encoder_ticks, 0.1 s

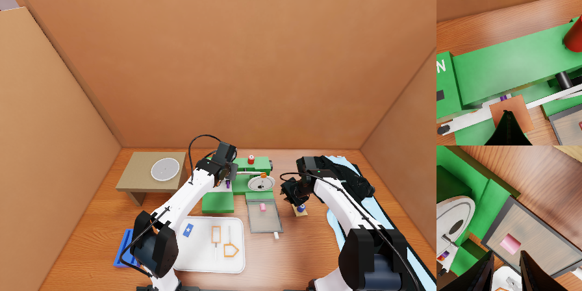R joints 1 95 73 -54 -16 58, 349 -203 150, 25 27 -93, -78 -52 -36, 24. L joints -28 101 91 -41 -6 -8, 428 45 239, 61 -20 -77, -30 -95 1, 0. Camera -41 52 863, 70 5 -71, 3 -100 -3
2062,3126,2884,1430,1869,2705,24,1730,3202,3087,1582,1974,1957,0

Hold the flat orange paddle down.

2006,3211,3015,1328,1767,2744,24,1730,3202,3087,1582,1974,1957,0
